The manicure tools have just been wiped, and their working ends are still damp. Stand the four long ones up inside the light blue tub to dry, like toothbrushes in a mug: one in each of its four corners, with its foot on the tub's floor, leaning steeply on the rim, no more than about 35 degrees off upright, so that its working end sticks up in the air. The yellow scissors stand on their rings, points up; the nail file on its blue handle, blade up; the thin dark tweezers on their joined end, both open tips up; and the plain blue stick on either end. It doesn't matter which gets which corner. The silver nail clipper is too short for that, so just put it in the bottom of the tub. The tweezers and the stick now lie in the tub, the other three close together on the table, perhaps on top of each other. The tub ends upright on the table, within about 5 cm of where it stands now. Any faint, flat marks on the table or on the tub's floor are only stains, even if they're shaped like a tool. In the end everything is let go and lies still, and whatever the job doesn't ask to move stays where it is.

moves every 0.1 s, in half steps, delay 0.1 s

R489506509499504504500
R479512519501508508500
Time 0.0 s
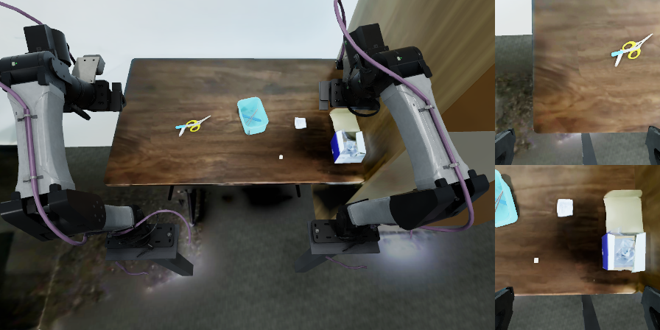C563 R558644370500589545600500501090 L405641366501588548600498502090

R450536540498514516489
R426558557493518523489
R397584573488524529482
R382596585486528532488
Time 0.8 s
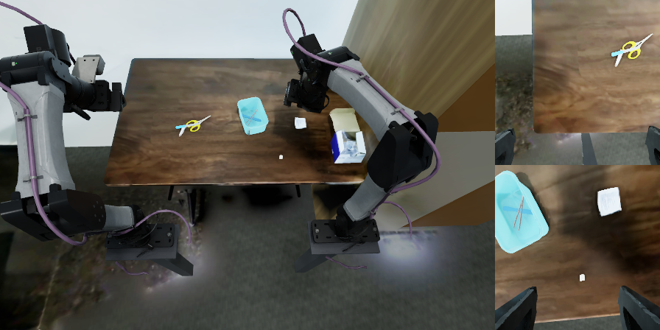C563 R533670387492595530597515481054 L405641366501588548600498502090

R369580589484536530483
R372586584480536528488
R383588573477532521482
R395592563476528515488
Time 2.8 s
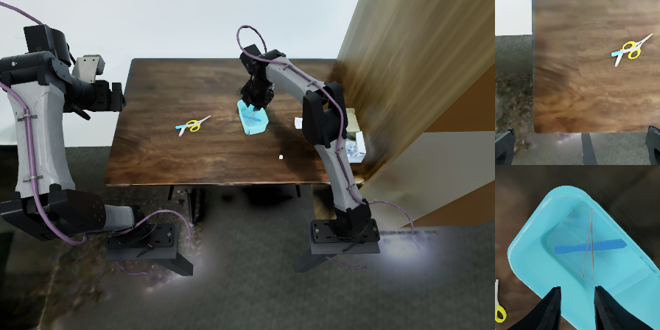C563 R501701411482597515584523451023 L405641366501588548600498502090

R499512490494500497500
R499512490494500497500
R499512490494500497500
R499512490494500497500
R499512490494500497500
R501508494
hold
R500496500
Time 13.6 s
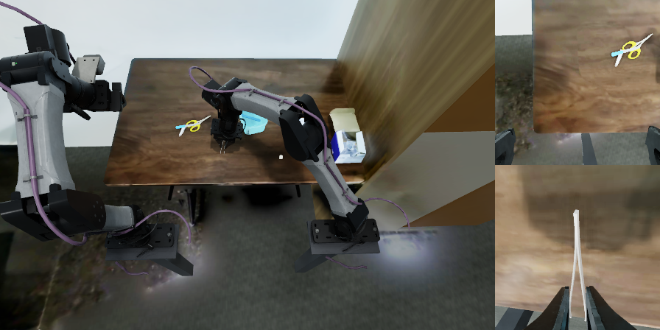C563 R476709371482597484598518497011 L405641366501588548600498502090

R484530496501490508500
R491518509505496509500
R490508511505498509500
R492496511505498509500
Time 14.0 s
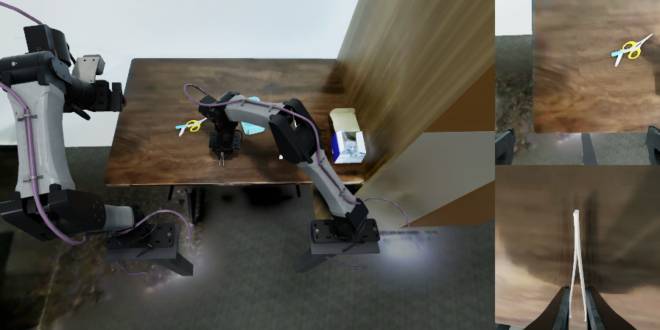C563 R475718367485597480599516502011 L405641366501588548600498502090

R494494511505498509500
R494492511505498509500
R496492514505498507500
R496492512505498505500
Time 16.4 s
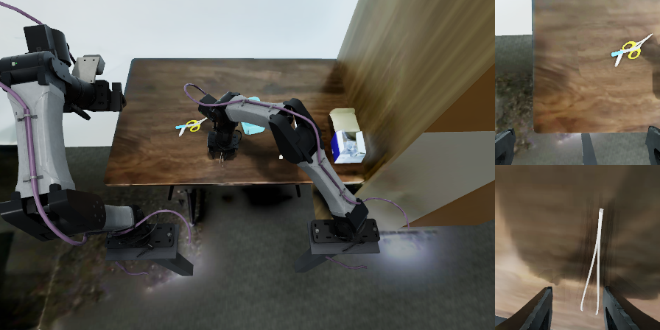C563 R472718367479595479598522502035 L405641366501588548600498502090

R526368532521476507500
R523338552532462516500
R533324583545444524495
R545324603555430526495
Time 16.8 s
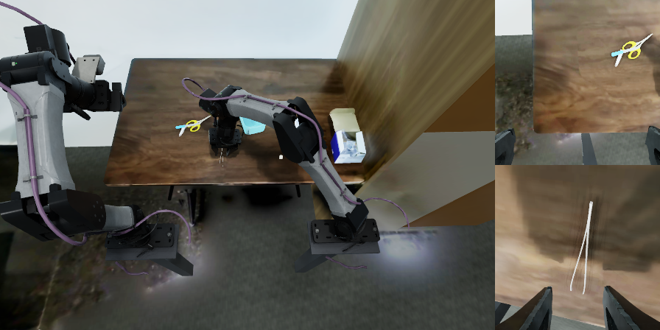C563 R475710369482597481597521514034 L405641366501588548600498502090

R553340614564418521492
R559356615567412515492
R558382613569406509492
R555398614572404504492
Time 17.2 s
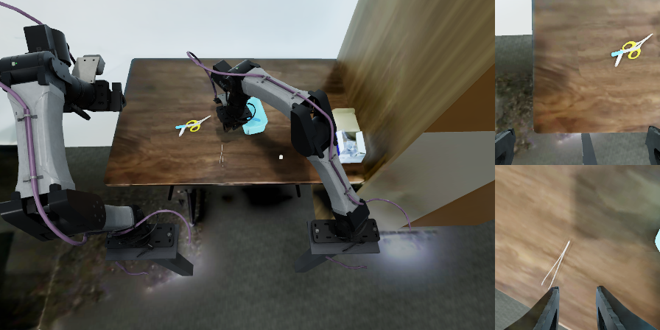C563 R483697386478598497583520551024 L405641366501588548600498502090

R555432618571402497492
R552458626570400493495
R549484616560408488500
R547508603551418483500
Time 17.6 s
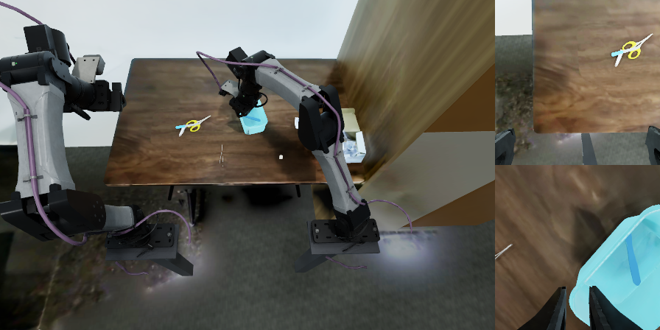C563 R493696402479597511552501585015 L405641366501588548600498502090

R534524577534440484500
R525532556520456487500
R513516536513474492500
R504494527510486497500
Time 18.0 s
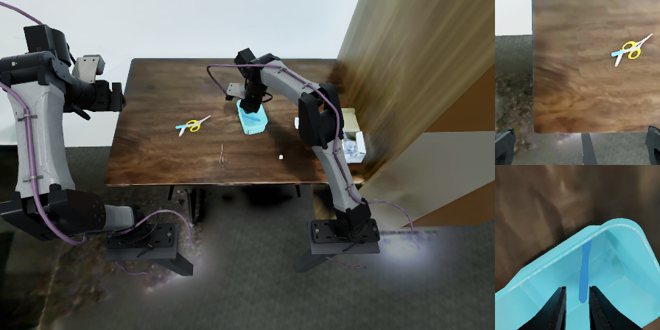C563 R499705411484598515525489596015 L405641366501588548600498502090

R497468526514494504500
R494454527513498508500
R495452526513498508500
R495452524513498508500
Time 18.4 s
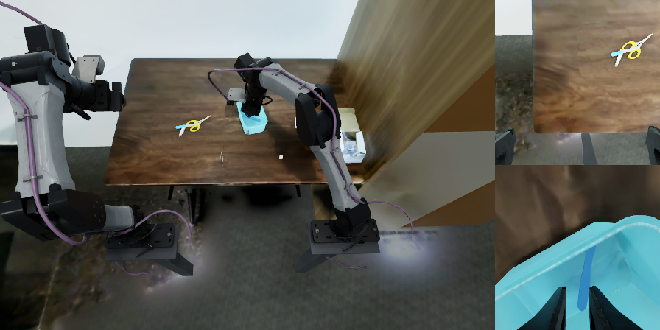C563 R499708411486598514521489597015 L405641366501588548600498502090

R497454524513500508500
R497454524511500508500
R497454522511500508500
R497454522511500508500
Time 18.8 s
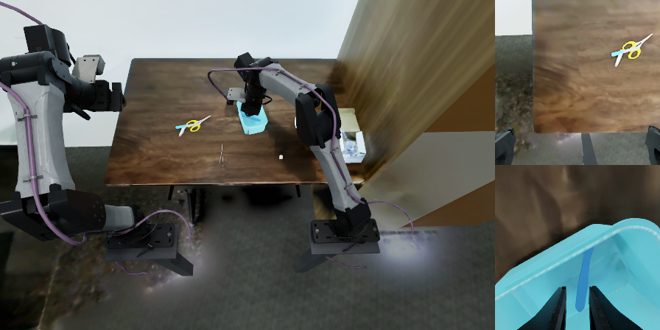C563 R499708412486598515521488597015 L405641366501588548600498502090

R497456520511500508500
R497456520511500508500
R497456520511500506500
R499456520511500506500
R499456520511500506500
R499456520509500507500
R497456520509500507500
R498456518511500508500
R498456518509500507500
R500456518509500507500
R500458518509500507500
R500458518509500505500
R500458518509500505500
R500500500500500500500
hold
R502496502
R503482506
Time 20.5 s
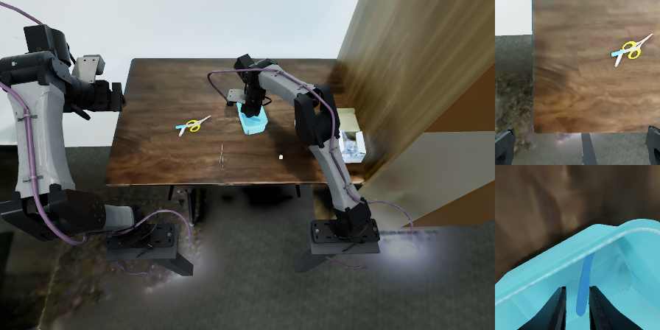C563 R499711411487598514520489597015 L405641366501588548600498502090

R500458514507502505500
R501436522513502508500
R499424526515500510500
R499424526515500510500
R497426524515500510500
R495428522515500510500
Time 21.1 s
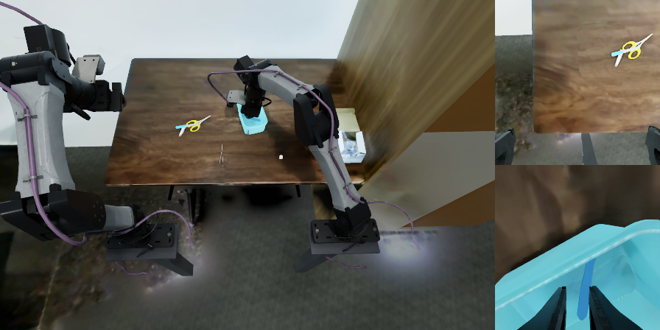C563 R499711411487598513520489597015 L405641366501588548600498502090

R495428522515500510500
R497430520513500510500
R497430520513500510500
R497430520513500510500
R497430520513500510500
R497430520513500510500
R497430520513500510500
R495432520513500510500
R496438516513500508500
R495456509509500505500
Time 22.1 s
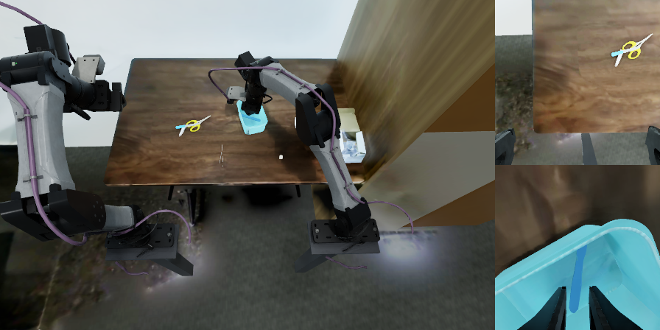C563 R499707413485597517521486597015 L405641366501588548600498502090

R496480501
R498492500
R498494500
R498494500
R498494500
R498494500
R498494500
R498494500
R500494500
R500494500
R500494502
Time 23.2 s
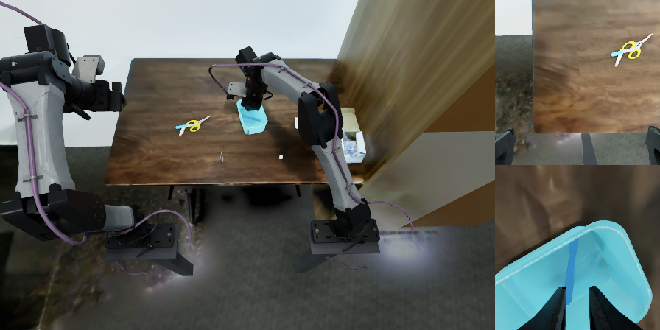C563 R499703414484597519521485597015 L405641366501588548600498502090

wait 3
R497504504
R497510506502500502500
R495526509
R494544511504498503500
R495558505
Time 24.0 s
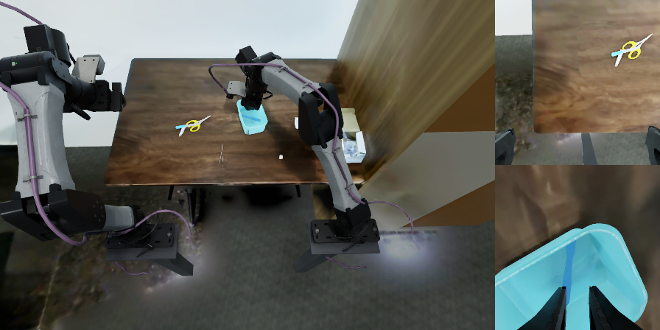C563 R498703415483596521521483596015 L405641366501588548600498502090

R500566500
R498556502
R497548504500500502500
R497544504
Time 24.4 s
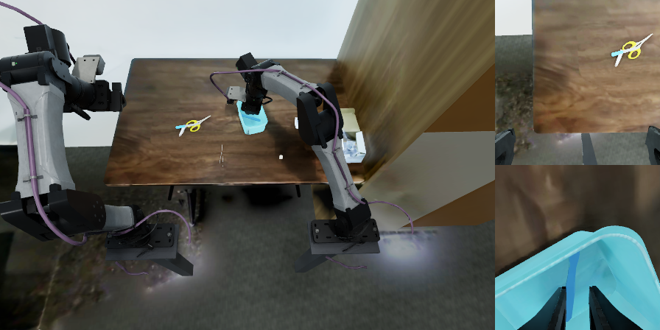C563 R499709415482596521520483596015 L405641366501588548600498502090

R498546502
R500546498
R503546494494500497500
R505546493492500497500
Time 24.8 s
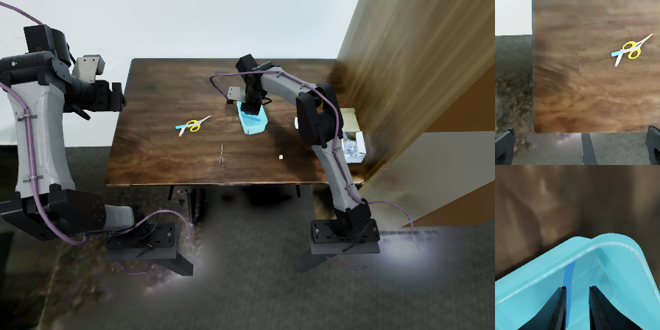C563 R498710416481596523521481596015 L405641366501588548600498502090

R505544493492500497500
R505544493492500497500
R505544493492500497500
R505544493492500497500
R505542493492500497500
R505538493492500497500
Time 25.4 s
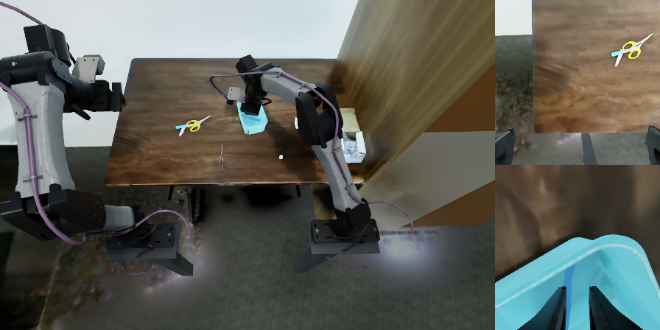C563 R498712416482596522521482596015 L405641366501588548600498502090

R503522494
R500508498
R500504498
R500504498
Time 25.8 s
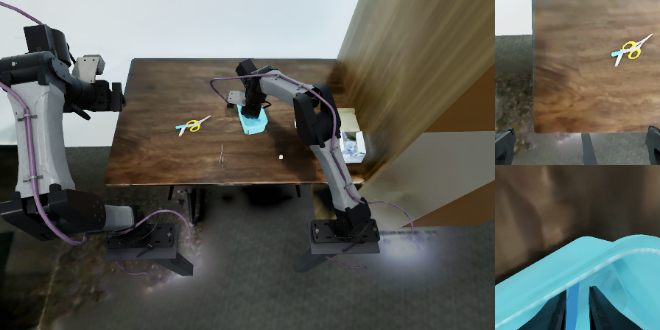C563 R498715415483596520520483596015 L405641366501588548600498502090

R500504498
R500504498
R500504498
R500504498
R500504498
R500504498
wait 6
R500504500
R500508500
R500510500
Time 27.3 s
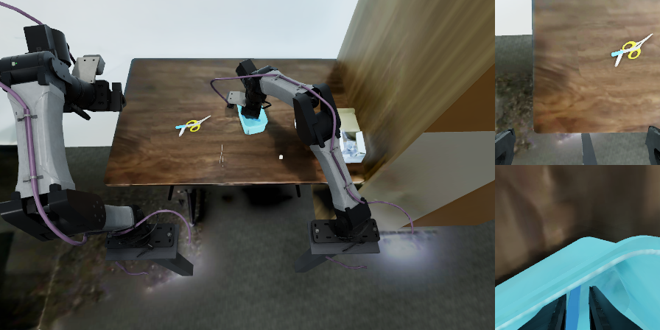C563 R498716415483597519520484597015 L405641366501588548600498502090

R500512500
R500508502
R500504502
hold
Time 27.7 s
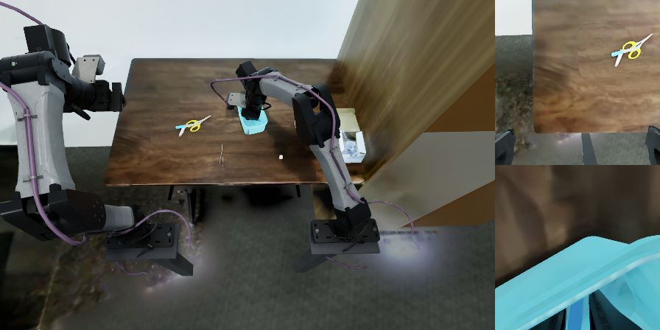C563 R499717414483597519520485597015 L405641366501588548600498502090

hold
hold
hold
R498500502502500500495
R498500502502500500495
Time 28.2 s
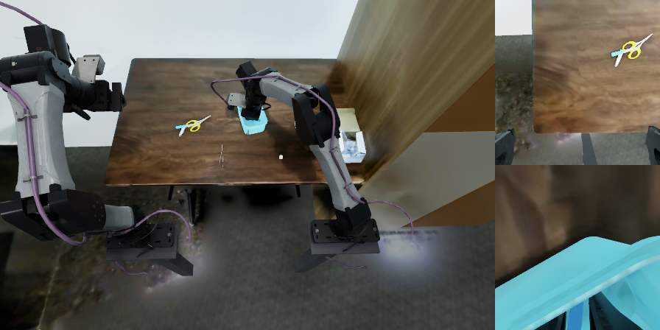C563 R499718415483597519520485597014 L405641366501588548600498502090

R500500502502500500494
R500500502502500500495
R500500500500500500495
R500498500500500500495
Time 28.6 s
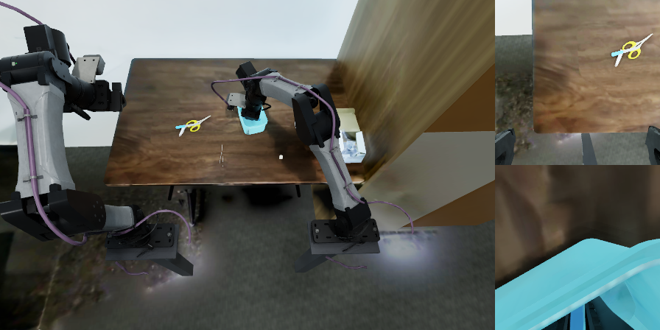C563 R498718415482596520520484597009 L405641366501588548600498502090

R500498500500500500495
R500498498500500500506
R502490498
R503482496
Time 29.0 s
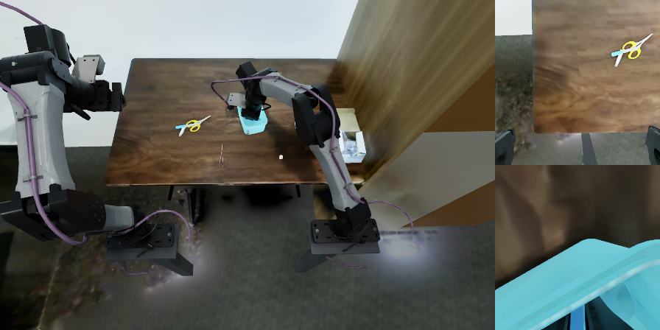C563 R498718415482596520520484597009 L405641366501588548600498502090

R503454496
R503428496504500503500
R501392496507500505500
R500358500513500508500
R495332505519498511500
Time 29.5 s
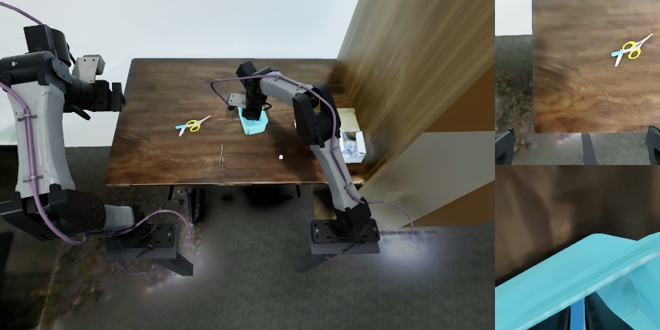C563 R499716413484597518520486597009 L405641366501588548600498502090

R493322509520498513500
R503336496521488511500
R513360480517478506500
R540398445510454497500
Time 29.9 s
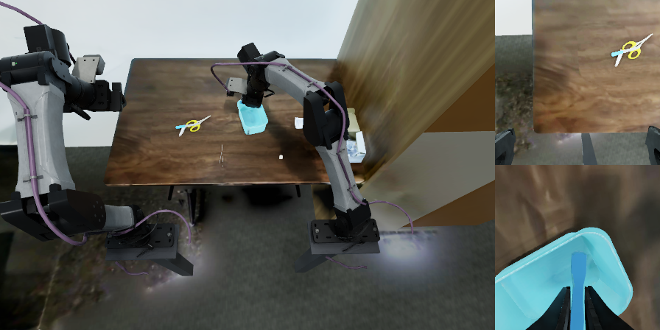C563 R498696415478594525519479596009 L405641366501588548600498502090

R562432417505436491500
R588468389502416488500
R597484376502402488500
R588496389505404495500
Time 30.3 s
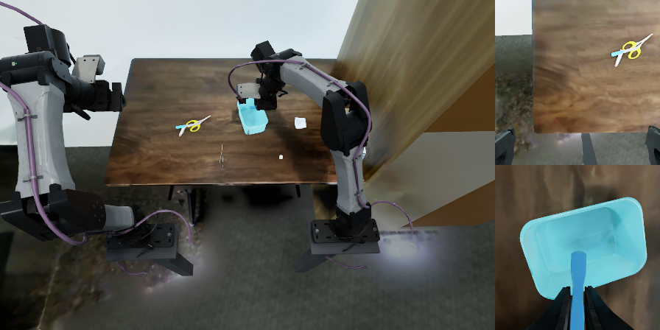C563 R510691401477596516490481598009 L405641366501588548600498502090

R569502410508412501500
R537524446509436505500
R518544470509456505500
R501560492509474505500
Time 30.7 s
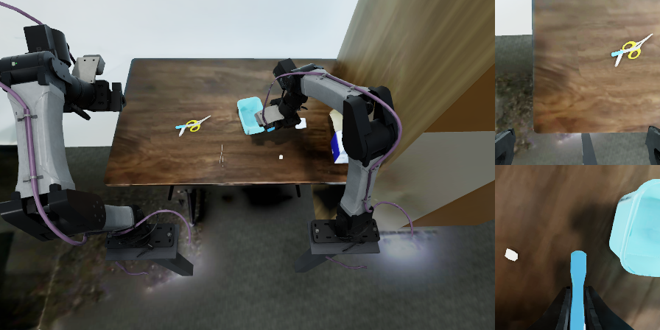C563 R523698387476597504455485588009 L405641366501588548600498502090

R494570503507486505500
R493568507505494505500
R495570505502496502500
R496550503
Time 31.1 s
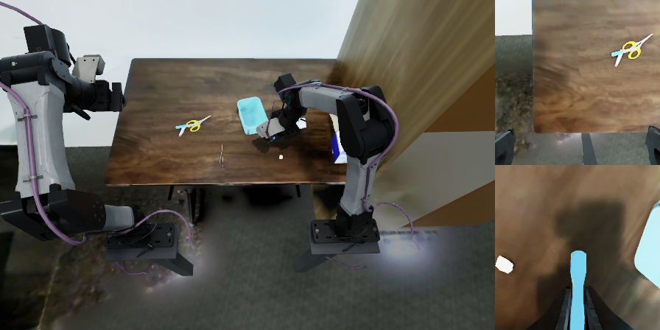C563 R523710385475597503449484584009 L405641366501588548600498502090

R495532505502498502500
R496514503
R498508500
R499502496
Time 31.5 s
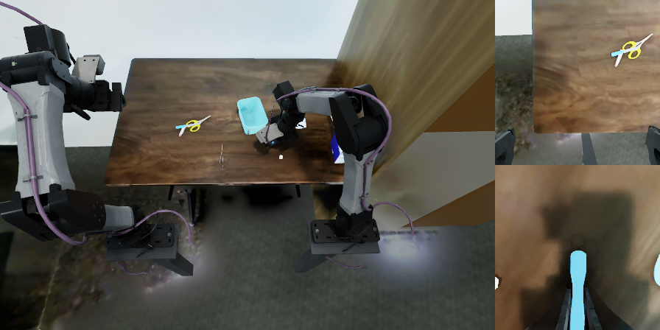C563 R523716385475597503448484584009 L405641366501588548600498502090

R499500496
R499498496
R501498496
R501498494
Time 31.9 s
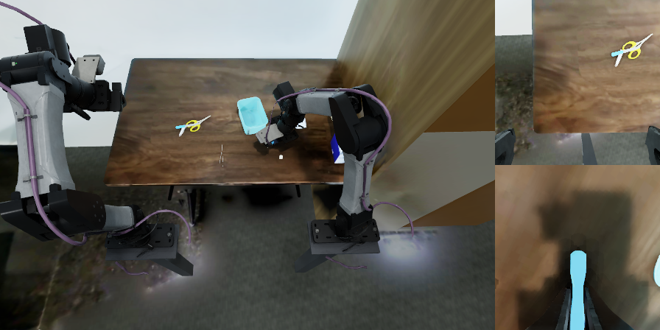C563 R523717386474597504448483584009 L405641366501588548600498502090

R501498494
R501498494
R501498494
R501498494
R501498494
R501498494
R501498494
R501500494
R501498496
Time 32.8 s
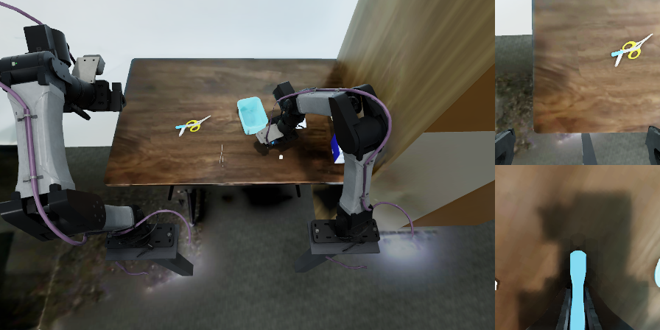C563 R523717385474597503448483584009 L405641366501588548600498502090

hold
hold
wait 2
R500498500498500500522
R500498500500500500522
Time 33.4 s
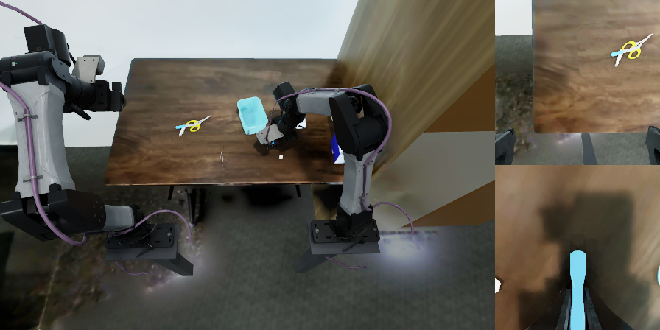C563 R523717385474597503448484584013 L405641366501588548600498502090

R500498502500500500514
R497498504
R497498504
R497498504
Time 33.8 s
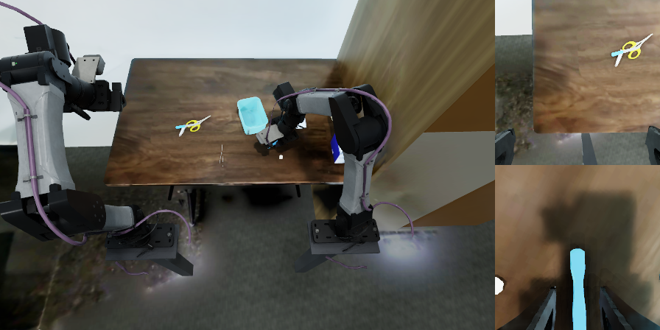C563 R523717384475597502448485584030 L405641366501588548600498502090

R500484502 L505508507497506504500
R500472498 L510518513495510507500
R504438499500506500500 L528546534488526515488
R504406503502512500500 L544572550479538521488
R511378508506532503500 L562604567470554528481
R523370509508552501500 L568620578467564534487
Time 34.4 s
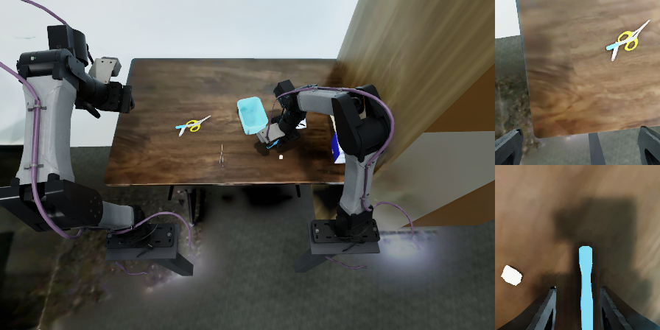C563 R524711383475597500449487585030 L411647370502591541599503488076

R542386502504576501500 L574626581467572536480
R555402499502594498500 L574626581467576536486
R563414496500606500500 L572622578467578536480
R568420493500612502500 L574614581469582536487
